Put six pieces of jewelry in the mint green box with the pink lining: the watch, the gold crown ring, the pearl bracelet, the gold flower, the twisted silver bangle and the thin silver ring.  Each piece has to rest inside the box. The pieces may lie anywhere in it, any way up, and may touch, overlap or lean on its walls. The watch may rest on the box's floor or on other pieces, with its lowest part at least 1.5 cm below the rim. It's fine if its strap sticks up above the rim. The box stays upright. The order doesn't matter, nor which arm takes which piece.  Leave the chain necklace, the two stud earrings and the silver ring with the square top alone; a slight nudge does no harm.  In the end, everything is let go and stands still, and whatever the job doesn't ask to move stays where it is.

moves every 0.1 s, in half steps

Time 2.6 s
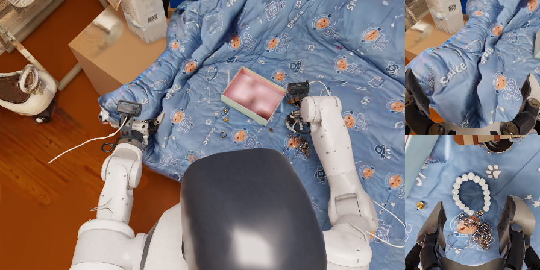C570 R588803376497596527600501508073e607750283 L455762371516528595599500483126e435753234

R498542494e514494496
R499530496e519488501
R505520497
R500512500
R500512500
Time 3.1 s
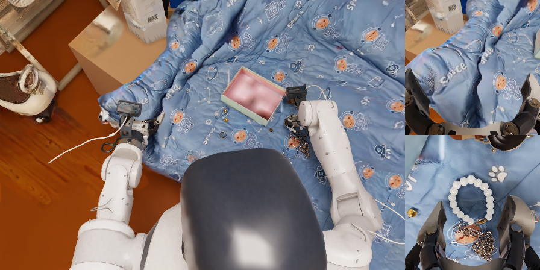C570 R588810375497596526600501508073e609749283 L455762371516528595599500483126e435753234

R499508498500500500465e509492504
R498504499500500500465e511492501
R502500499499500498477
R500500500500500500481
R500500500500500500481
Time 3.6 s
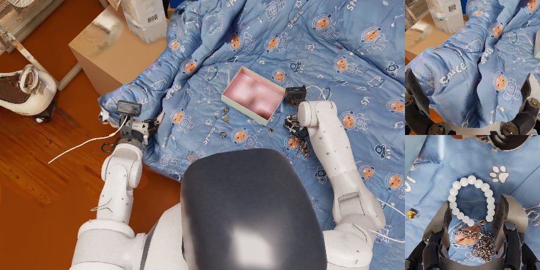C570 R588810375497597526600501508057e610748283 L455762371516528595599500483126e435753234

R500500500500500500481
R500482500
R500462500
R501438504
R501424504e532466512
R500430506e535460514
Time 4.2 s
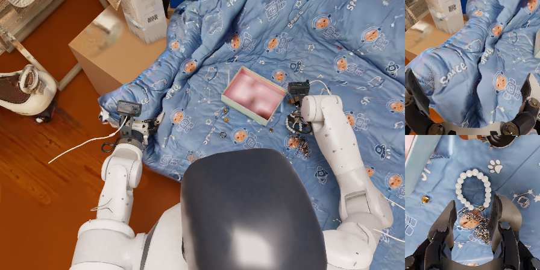C570 R588798374497597526600502507041e614744284 L455762371516528595599500483126e435753234

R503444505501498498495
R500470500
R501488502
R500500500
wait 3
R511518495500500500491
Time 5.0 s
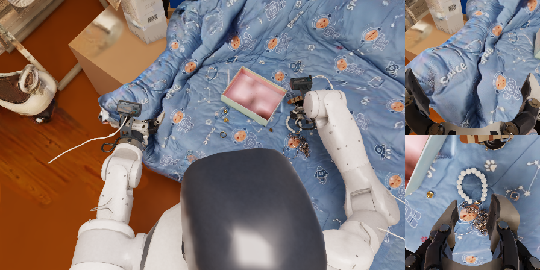C570 R588793375497596526600501508037e617741285 L455762371516528595599500483126e435753234

R521534492500500500491
R529550486498500499487
R529554486498500499491e521490484
R520554489498500501494e518490491
R517552493
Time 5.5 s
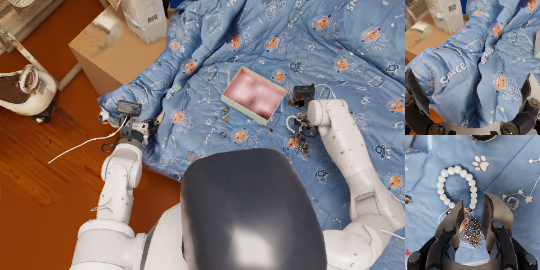C570 R594804373497597526600501508022e619741282 L455762371516528595599500483126e435753234

R503536497
R499526496
R498516499
R499514498
R499510498499500498478e507492502
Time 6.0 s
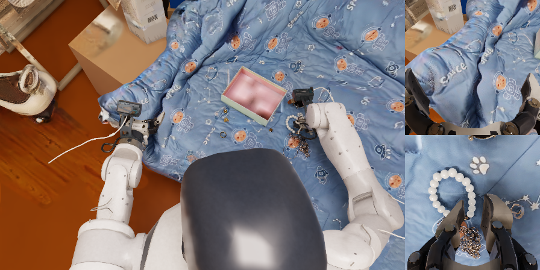C570 R594810373497597526600501508016e619742282 L455762371516528595599500483126e435753234

R499504498499500498478e509490502
R502500499499498498489
R502500499500500500493
R500500500500500500493
R502500499500500500493
R500478500
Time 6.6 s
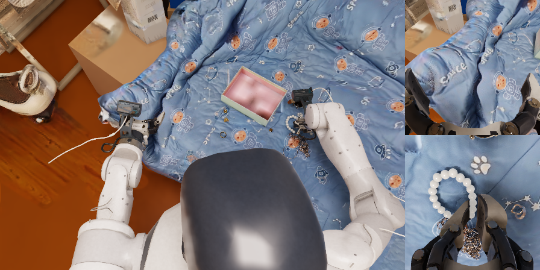C570 R594810372498597525600500509008e620740282 L455762371516528595599500483126e435753234

R500456500
R499440504
R500440506
R499462504
R499484504e511486501
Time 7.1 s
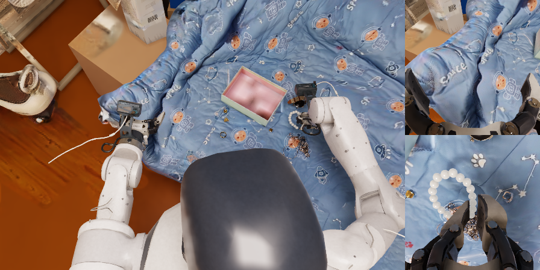C570 R594799372497597525600501509008e622737283 L455762371516528595599500483126e435753234

Re509488502
hold
hold
hold
hold
R483488513500508500493
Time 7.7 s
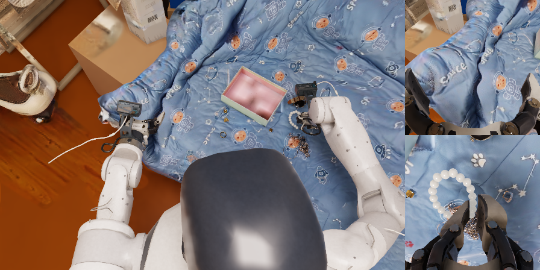C570 R594799372497597525600500509008e623736283 L455762371516528595599500483126e435753234

R465474524500518500493
R447470533502520501493
R446474537502520499493
R443480536500520500493e469478554
R442482538500522500493e467474554
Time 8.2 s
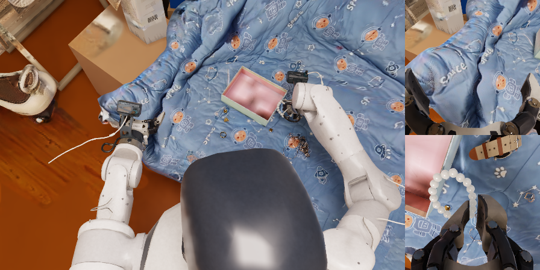C570 R582793380501597525599501489008e615735293 L455762371516528595599500483126e435753234

R451488540499522498493
R444496540500520500493
R444502538500522500493
R441502536500522500493
R447514535500522500493
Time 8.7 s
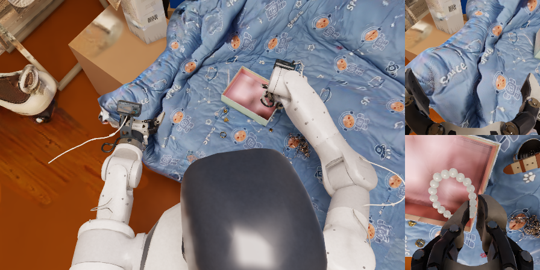C570 R567793391508597525594501467008e600733305 L455762371516528595599500483126e435753234

R451526534500522500493e431490535
R474520517498514499493e458490521
R487524512499512498493
R489532513500514500493
R481538507498514501493
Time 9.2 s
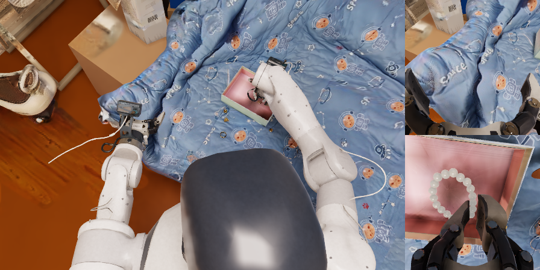C570 R561798395511596524590501456008e588733310 L455762371516528595599500483126e435753234

R490524503498510501493
R494522500498506501493
R496522501500508500493
R493522498498508501493
R496520499
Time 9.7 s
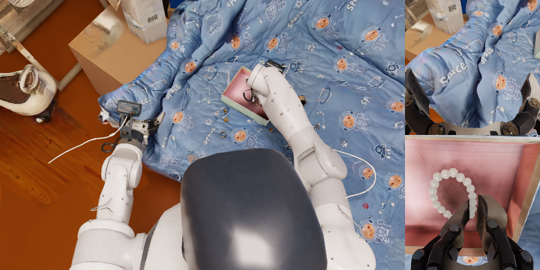C570 R559804396513597523586500449008e582733310 L455762371516528595599500483126e435753234

R496516501500504500493
R496516499500506500493
R496516499
R498512499
R499508498498502501514e484510494
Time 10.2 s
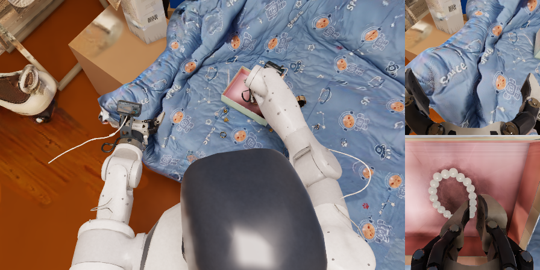C570 R559807397515596522584500446009e578734310 L455762371516528595599500483126e435753234

R498506499498502501512e484512494
R490508494499502504509
R497504497
hold
hold
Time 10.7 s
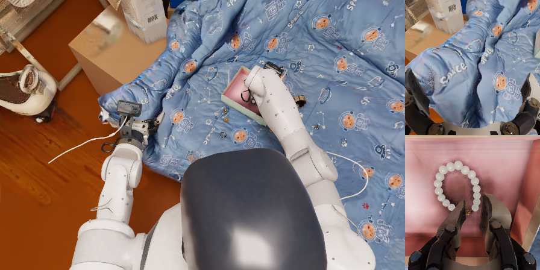C570 R558808397514597522584501446018e578735309 L455762371516528595599500483126e435753234

hold
R509472496500498500500
R516444492500494500500
R530424490502492499500
R538416486502492499500
R548444477502492501500
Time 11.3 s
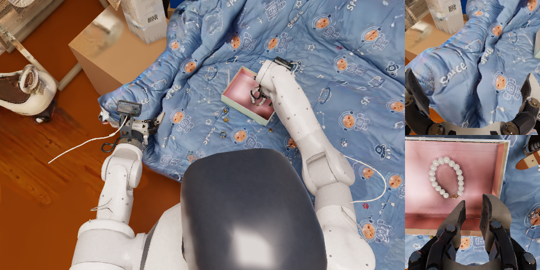C570 R566793393513597522586500449018e589735307 L455762371516528595599500483126e435753234

R559472474502492499500
R540494479
R538504480
R544508472500494500500
R561512465500494500500
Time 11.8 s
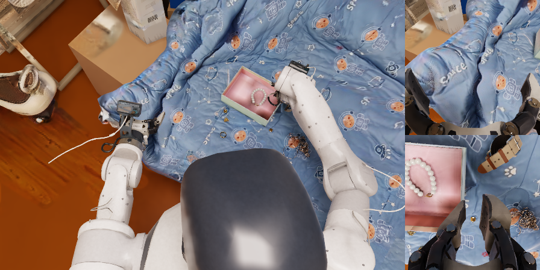C570 R578792387512597523588500453018e603736301 L455762371516528595599500483126e435753234

R560512468500494500500
R558512468500494500500
R558512468500494500500e554494463
R558512468500494500506e554488463
R562512467499494498506
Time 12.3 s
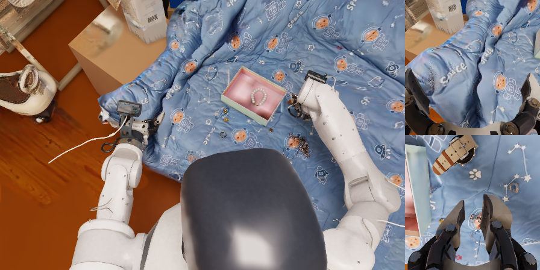C570 R594795379510597524591501458022e616736291 L455762371516528595599500483126e435753234

R559512466499494498505
R559512466500494500500
R558512468
R560512468500496500500
R560510468500494500500e537480461
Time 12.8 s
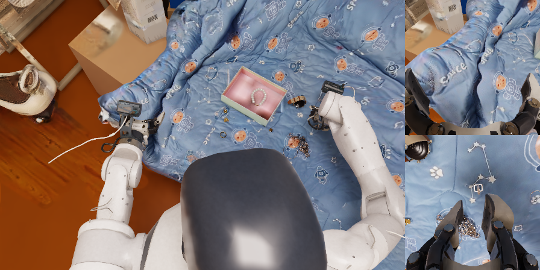C570 R607797372509597524592501462025e625735281 L455762371516528595599500483126e435753234

R559510466498494499500e537476461
R561512465499494498500
R557514466500494500500
R538508478
R530506482
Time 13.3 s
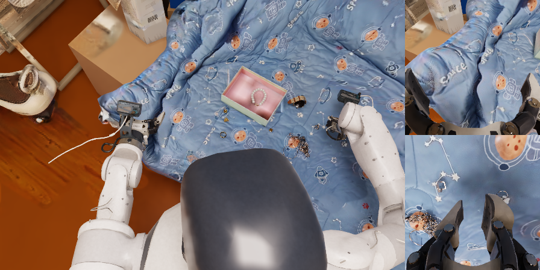C570 R622800364509597525594500466025e632731272 L455762371516528595599500483126e435753234

R530508482500496500500
R538508480
R522504488
R518504489498498501507
R516504490498498501507e511484493
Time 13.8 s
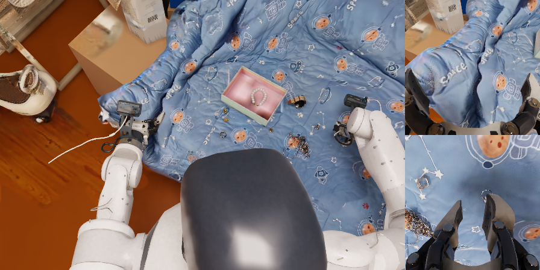C570 R628801361508597525595500468029e635729269 L455762371516528595599500483126e435753234

R520504489e510484491
R516504492500498500500
R513504493
R514504492
R513502493
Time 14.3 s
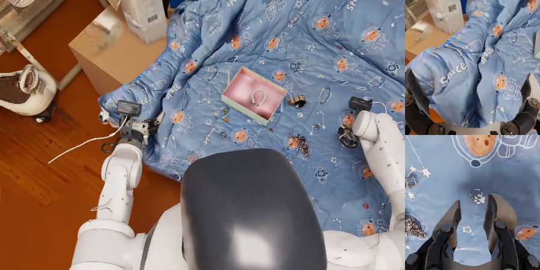C570 R632801359508597525595500469031e636726267 L455762371516528595599500483126e435753234

R511502493
R507502496
hold
hold
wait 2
R498514499499498498500
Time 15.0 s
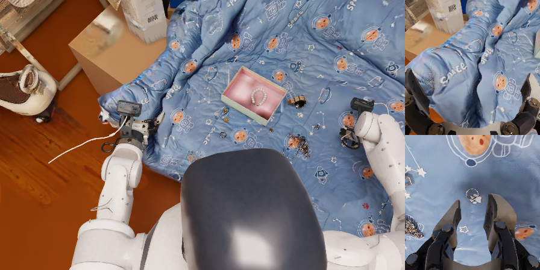C570 R633802358508597525595500469031e637726266 L455762371516528595599500483126e435753234

R498526499498498494500
R495534497497498495500
R495534497497500497500
R498526499
R496520499
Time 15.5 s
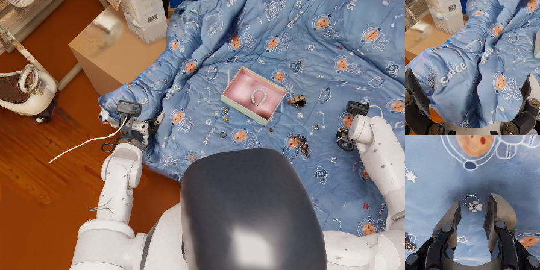C570 R633808358511597524595497469031e635729267 L455762371516528595599500483126e435753234

R498516499
R498514499
R498508499500500500478
R498504499500500500478
R498504499500498500486
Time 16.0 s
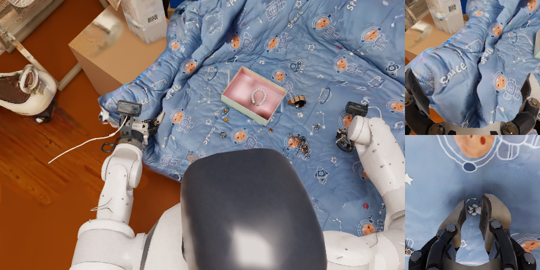C570 R633810358511596524595496469017e635729268 L455762371516528595599500483126e435753234

R496504499500498500492
R495504497498500501492
R497502497498500501492
R498480499
R498458499
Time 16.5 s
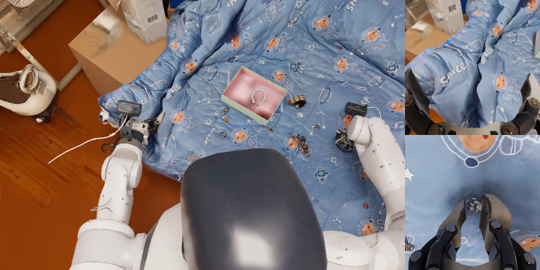C570 R633808357511597522595496470017e635729267 L455762371516528595599500483126e435753234

R502440506
R504436507
R504458507
R504480507
R501494504
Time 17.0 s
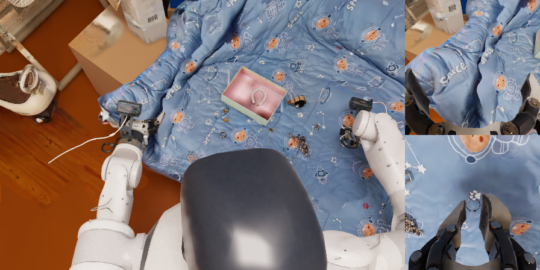C570 R633800358511597523595496470017e637725267 L455762371516528595599500483126e435753234

R501494504
R501494504
R501496504
R502498501
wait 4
R476492512
R455484524
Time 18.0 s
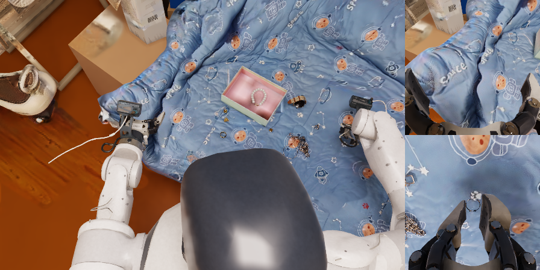C570 R631798359512597523595496469017e636726268 L455762371516528595599500483126e435753234

R434478534
R434478534
R433480534
R431482535
R431486537
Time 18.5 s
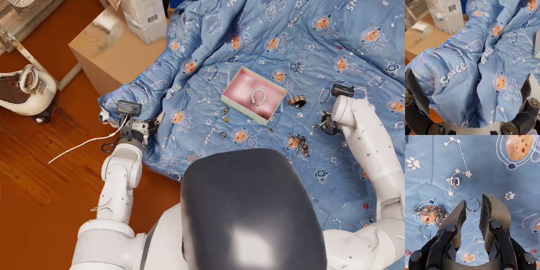C570 R616794367512597523595496469017e631729277 L455762371516528595599500483126e435753234

R433488536501498504490e477498545
R433492534e476494544
R437496535
R433500534
R432500532
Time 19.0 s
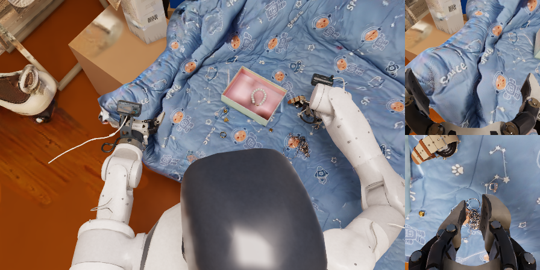C570 R598792376510597524595498469017e623730289 L455762371516528595599500483126e435753234

R434500534
R434500534
R434500534501500502490e462490543
R433500534e460488544
R437498535
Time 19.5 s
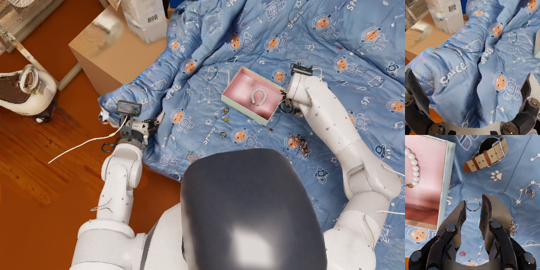C570 R581792385509597524595499469017e612730300 L455762371516528595599500483126e435753234

R434500534
R436500533
R436500533
R436508533
R438518533501500502490
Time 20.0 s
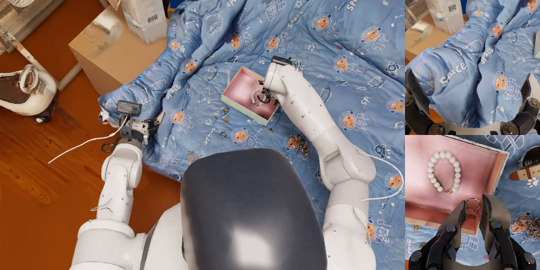C570 R567792393509597524595499469017e598729308 L455762371516528595599500483126e435753234

R465514517
R476522511
R477532514
R469536508
R484524502
